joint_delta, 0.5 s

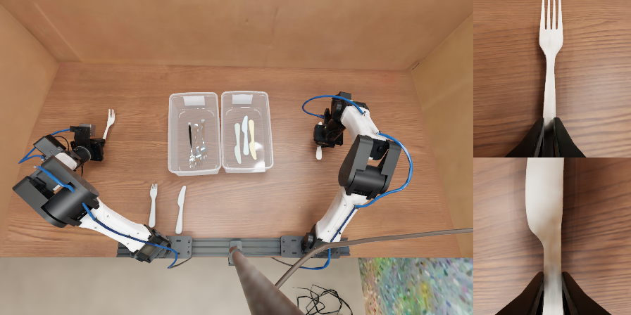R joints -11 124 89 -59 0 -2, 378 -328 30, -7 1 -100, -18 -98 0, 16. L joints 49 121 68 -8 39 44, 376 515 29, 72 -14 -68, -13 -99 7, 9. Camera 26 37 899, 32 -4 -95, 0 -100 4

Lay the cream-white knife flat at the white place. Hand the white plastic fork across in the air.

R504473517491499499484 L502479517493497503491
